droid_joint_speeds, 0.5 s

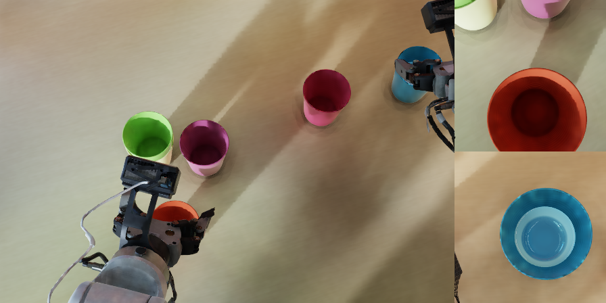R joints -67 -63 101 -85 -66 -9 54, 562 -456 140, 77 -4 -64, -5 -100 0, 102. L joints 75 -85 -55 -104 83 6 -56, 453 -12 132, 66 -38 -64, -51 -86 0, 102. Camera 179 -12 1037, 34 -10 -94, -29 -96 0

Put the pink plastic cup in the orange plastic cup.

[-0.04, 0.01, 0.03, -0.10, 0.03, 0.01, 0.07, 0.15, 0.06, 0.03, 0.01, -0.06, -0.01, -0.01, 0.01, 0.15]
